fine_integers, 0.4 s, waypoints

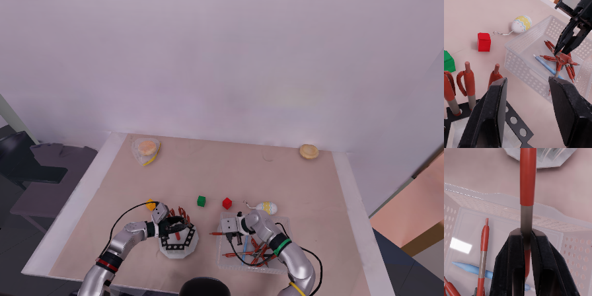R 331 -40 121, 3 57 -82, 96 20 17, 7. L 336 127 179, 43 -83 -34, -79 -53 30, 36. Camera -46 -31 991, 68 3 -73, 6 -100 1
33090,-3983,12057,-16492,-21489,-6989,699,33619,12697,17939,19464,-7817,11170,3611

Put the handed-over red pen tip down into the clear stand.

33960,-1254,14594,-17477,-19082,-8588,0,32298,9353,17688,17869,-6695,11870,3582
